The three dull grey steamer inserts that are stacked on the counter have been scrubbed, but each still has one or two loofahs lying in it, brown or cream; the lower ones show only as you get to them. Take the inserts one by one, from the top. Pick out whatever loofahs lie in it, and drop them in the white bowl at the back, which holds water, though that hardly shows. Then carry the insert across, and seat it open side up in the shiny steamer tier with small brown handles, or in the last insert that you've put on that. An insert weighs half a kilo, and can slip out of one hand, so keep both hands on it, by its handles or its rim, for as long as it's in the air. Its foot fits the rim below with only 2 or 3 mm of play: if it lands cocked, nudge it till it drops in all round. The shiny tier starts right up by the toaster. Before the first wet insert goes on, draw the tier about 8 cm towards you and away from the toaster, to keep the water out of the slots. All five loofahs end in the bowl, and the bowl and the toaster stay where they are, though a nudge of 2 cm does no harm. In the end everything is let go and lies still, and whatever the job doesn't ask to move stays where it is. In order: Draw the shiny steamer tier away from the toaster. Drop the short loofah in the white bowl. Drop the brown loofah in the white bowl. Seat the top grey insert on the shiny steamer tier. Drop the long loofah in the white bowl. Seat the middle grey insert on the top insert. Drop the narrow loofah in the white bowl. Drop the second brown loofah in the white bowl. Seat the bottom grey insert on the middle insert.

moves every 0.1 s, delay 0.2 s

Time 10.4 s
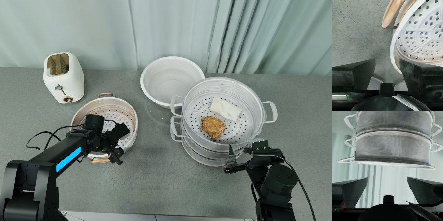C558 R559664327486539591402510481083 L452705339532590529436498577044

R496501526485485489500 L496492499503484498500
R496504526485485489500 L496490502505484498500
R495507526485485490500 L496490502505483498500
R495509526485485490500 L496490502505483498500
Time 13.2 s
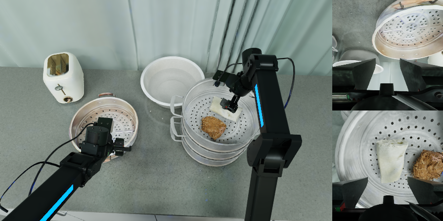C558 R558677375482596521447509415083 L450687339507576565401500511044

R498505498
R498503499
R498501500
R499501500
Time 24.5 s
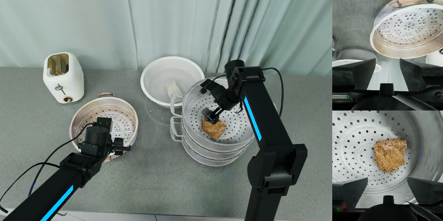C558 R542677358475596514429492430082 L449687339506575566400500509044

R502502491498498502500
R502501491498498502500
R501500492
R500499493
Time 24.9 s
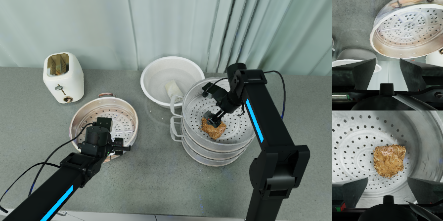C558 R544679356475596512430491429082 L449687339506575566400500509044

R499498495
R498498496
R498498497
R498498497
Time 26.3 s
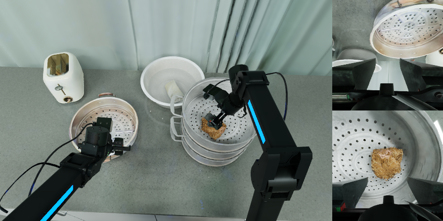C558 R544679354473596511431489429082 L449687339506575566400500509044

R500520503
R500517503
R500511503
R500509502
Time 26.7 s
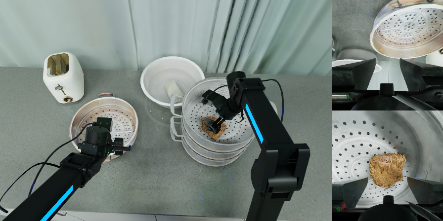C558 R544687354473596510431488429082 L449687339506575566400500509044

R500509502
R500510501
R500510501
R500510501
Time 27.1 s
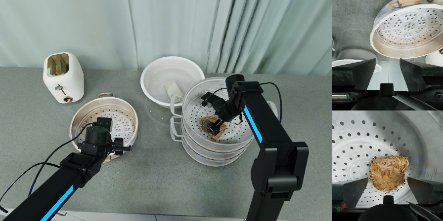C558 R544690354473596511431489429082 L449687339506575566400500509044

R500510501
R500507501
R500504501500500499460
R501503501500500499460
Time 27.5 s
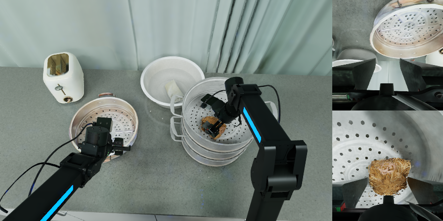C558 R544693354473596511431489429082 L449687339506575566400500509044

R501503501500500499460
R501502501500500499462
R501502501500500499462
R501502501500500499462
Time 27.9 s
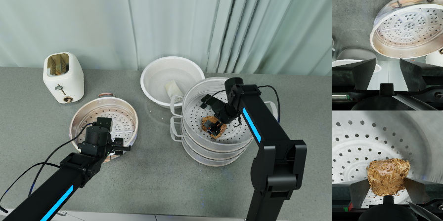C558 R544693354473596511431489429065 L449687339506575566400500509044

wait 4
R498489507503501502490
R496478513506503503490
R490463521509505506490
R485452526510506509490
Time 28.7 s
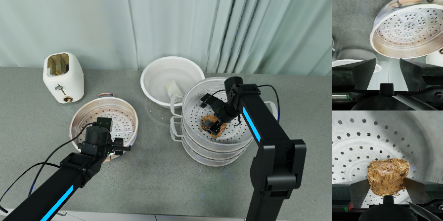C558 R544691357474595514430491429065 L449687339506575566400500509044

R478448529511506511490
R475451528510507511490
R474463525508506509490
R475470523507505507490
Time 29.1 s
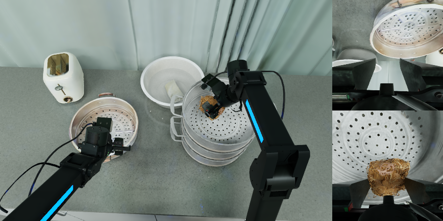C558 R538673369468589532425497433065 L449687339506575566400500509044

R476476521506505506490
R477479521506505506490
R478482522507505505490
R477484524507505504490
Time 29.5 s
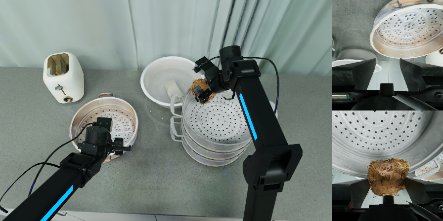C558 R530663379464583542422498438065 L449687339506575566400500509044

R476486525507505504490
R475489525507505504490
R475494525507505504490
R475497526507505504490
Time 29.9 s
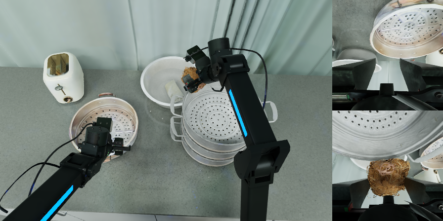C558 R521659388464578552419501442065 L449687339506575566400500509044

R475502526507505504490
R477506526507505504490
R479510525507505504490
R481513525507505505490
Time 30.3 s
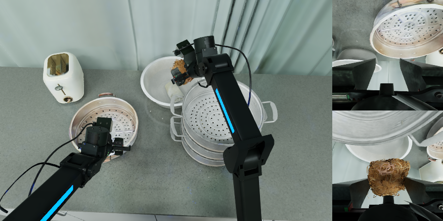C558 R512661398465572560415504447065 L449687339506575566400500509044

R483517523506505505490
R485521522506505504490
R487524521505504504490
R487523520505504504490
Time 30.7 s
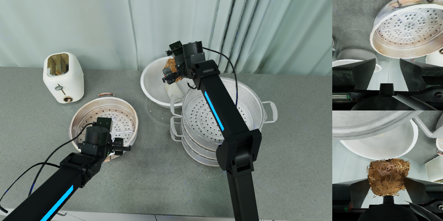C558 R506669406467567566412504452065 L449687339506575566400500509044

R492513513504503503490
R494511511503503503490
R493511511503502504490
R493514511503502503490
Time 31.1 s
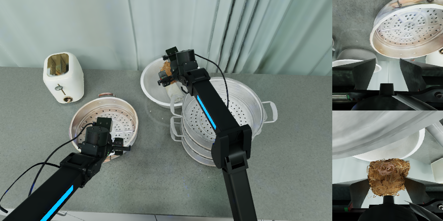C558 R503677411468563570411504455065 L449687339506575566400500509044

R495510507502501502490
R495506506502501502490
R495504507502501502490
R495506506502501502490
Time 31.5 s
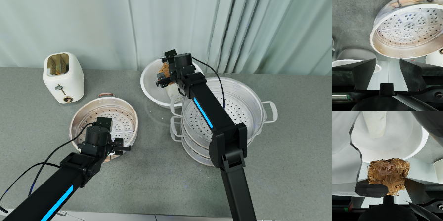C558 R502682414468562572410503457065 L449687339506575566400500509044

R495505505
R496503505502501502490
R496504505
R496504505501501502490
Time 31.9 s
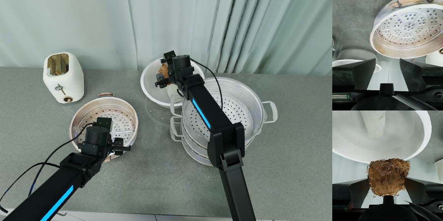C558 R501685416468561573409503458065 L449687339506575566400500509044

R497503504
R498499503501501502519
R498496502502501502519
R498496502502500501515
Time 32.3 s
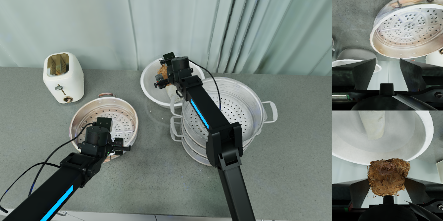C558 R500687417468561573409502459067 L449687339506575566400500509044

R498497501
R499496500
R499498500
hold
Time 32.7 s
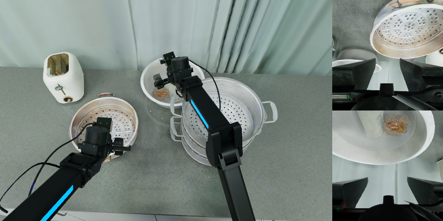C558 R500687417468559574409502459082 L449687339506575566400500509044

R499498500
hold
hold
hold
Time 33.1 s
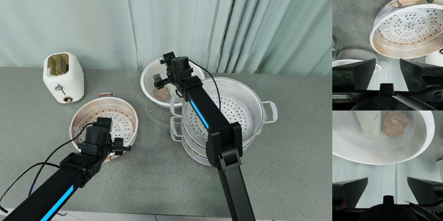C558 R500687417468559574409502459082 L449687339506575566400500509044

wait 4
R509490497499502500500 L506497504
R518480494498504499500 L512494507
R526474492498506498500 L514491509
R531475490498507498500 L512491509
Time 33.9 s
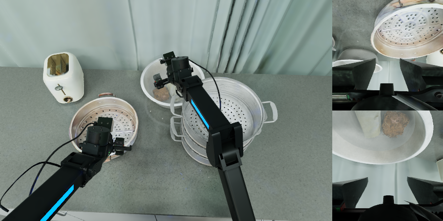C558 R502683416469560574408502460082 L452686340507575566401500510044

R524488491497505498500 L508495506
R524491491497504499500 L509494507499499500500
R526491488498505499500 L513492509
R531487486499505499500 L516490511
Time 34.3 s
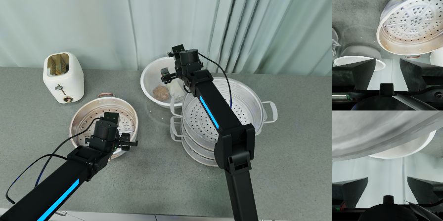C558 R511674413475561575406504466082 L456684342507575566401500510044

R533483488500506500500 L515491510
R533486488501505500460 L515492510
R533490486500505500460 L515491510499499500500
R532491486501505500471 L515491510
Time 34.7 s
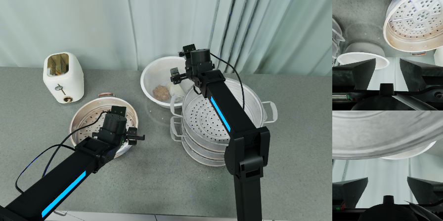C558 R522669407480562576404504472069 L463680346507575566401500511044

R532490486501505500491 L515491510
R532491486501504500500 L515492510
R533492485501504500500 L515492510
R533493485501504500500 L515491510499499500500
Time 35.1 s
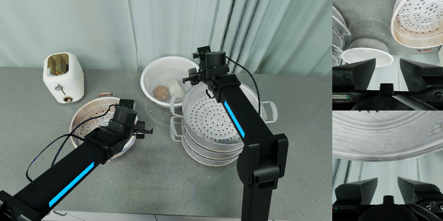C558 R535665401486561578403505478041 L470677350508575565401501511044

R532494485501504500500 L515491510
R531494485501504501500 L515491510
R531495484501504501500 L515491510
R532495484501504501500 L514492509
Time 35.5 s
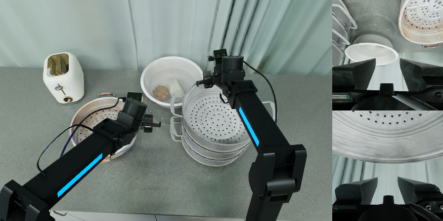C558 R547663394490561579401505484041 L476673354508576565401502511044

R532495484501504500500 L514492509499499500500
R532496484501504500500 L515492510
R531497484501504500500 L515492510
R532497484501504501500 L515493510
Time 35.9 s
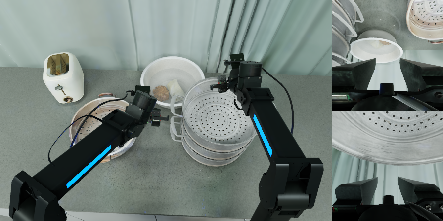C558 R560661387495560580401504491041 L483669358509576565401502511044

R532497484501503501500 L515493510
R531497483501503501500 L515494511
R530498483501503500500 L515495511498499501500
R530500483501504500500 L515497511
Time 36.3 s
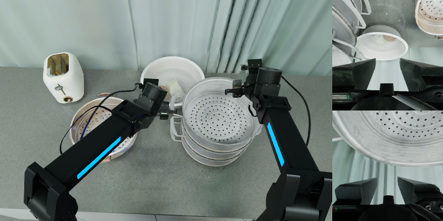C558 R572660380500559581400503497041 L490665362509576565401503511044

R531501483500504501500 L515499510
R531502483500504501500 L515500511
R530504482500503501500 L515502512
R518503489 L508503507
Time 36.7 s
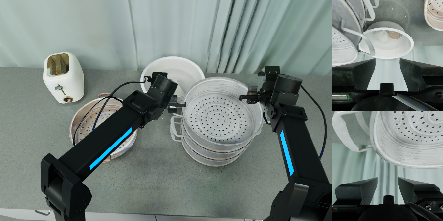C558 R584661373505559581400503504041 L497663366510576564401503511044

R514504491501501501500 L506506505499498502500
R514505491501501501500 L506506507499498503500
R517506490500502501500 L507507507
R511503493 L503507504
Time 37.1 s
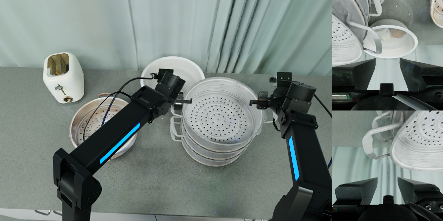C558 R591663369506559581400502506041 L501664369508577564401502511044

R506503495501501501500 L502506504
R506504495 L502505505
R507505495 L503506504
R505504496500501501500 L502506503
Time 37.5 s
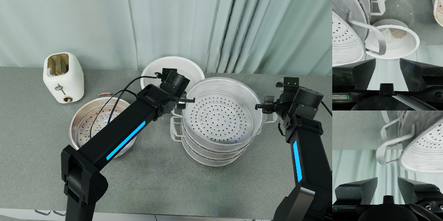C558 R596665366508559581400501509041 L502666370508577563401501510044

R504503497 L502506503500500502500
R505503496 L502505504
R506504496 L502505504
R504503497 L501504504
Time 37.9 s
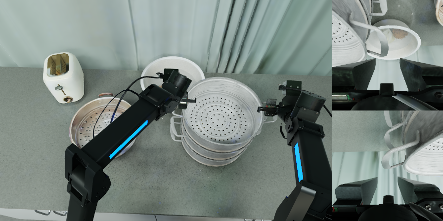C558 R598667365509559580401500511041 L504667371507577563401501511044

L500503503
L500503502
L499503502
L499502502
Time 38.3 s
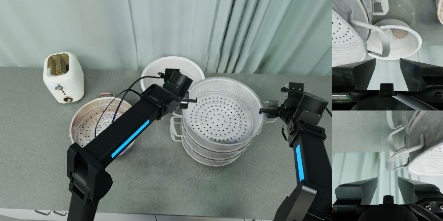C558 R599667364509559580401500511041 L504667371508577563401501511044

L500502501
hold
hold
hold
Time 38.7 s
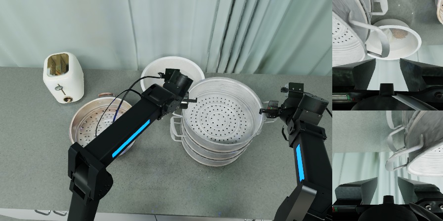C558 R599668364508559581401500510041 L504668372507577563401500510044

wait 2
R500507500 L500507500
R500513500 L500513500
R500514500 L500515500
R500512501 L500511501
R500509501 L500508501
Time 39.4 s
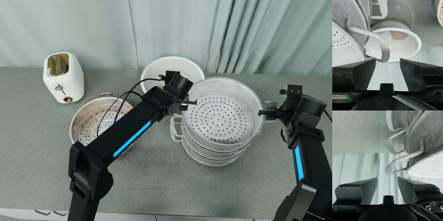C558 R598671363508559580401500510041 L504672372506578563401499511044

R500508501 L500507500
R500508501 L500506500
R500508501 L499506500
R500509501 L499506500
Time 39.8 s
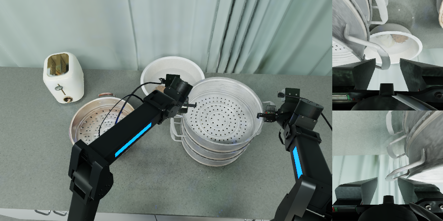C558 R599674364508559581401500510041 L504675372506578563401499511044

R500505501 L499504500
R500503501500501500460 L500500501500499500460
R500500501500501500460 L499498501500499500460
R500501501500501500474 L499499500500499500470
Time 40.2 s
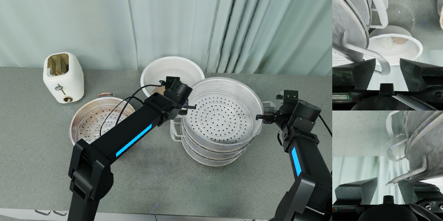C558 R599676364508558581401500510026 L504677372506578563401499511031

R504501500500502499491 L497500500500499500490
R505501500500502499491 L496500500500499500493
R504501500500502499491 L496500500500499500493
R503501500 L497500500500499500493
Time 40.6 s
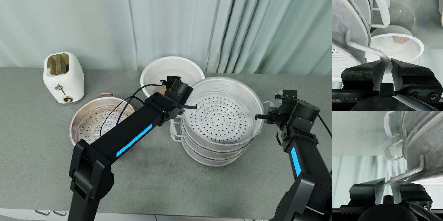C558 R597676364506558581400499508010 L505677372507577563401499511009

R504501500 L498500500
R504501500
R503500500
R503500499
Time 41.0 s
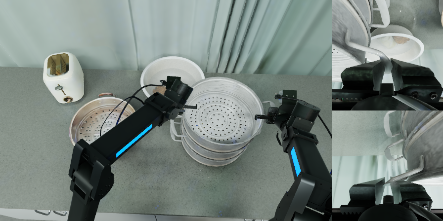C558 R597676364506558581400499508010 L505677372507577563401499511009

R503501499
R503501500
R503500500
R502500499
R502501499
R502501499
